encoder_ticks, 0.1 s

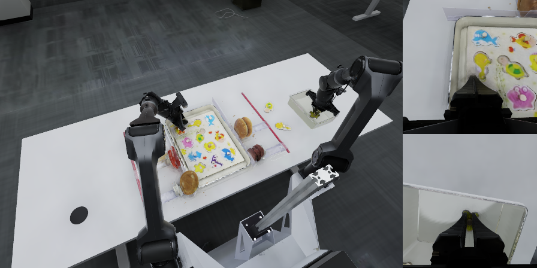R joints -39 112 -55 -24 29 62, 245 -553 20, 2 -20 -98, -99 -14 0, 10. L joints -15 140 -108 -42 58 91, 459 38 21, 1 -55 -83, -100 -3 1, 0. Camera -97 217 748, 52 -24 -82, -43 -90 0
1606,3323,1423,1776,2376,2753,10,1873,3640,821,1573,2713,3086,0

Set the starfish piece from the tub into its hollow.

1613,3246,1389,1839,2484,2673,0,1873,3640,821,1573,2713,3086,0
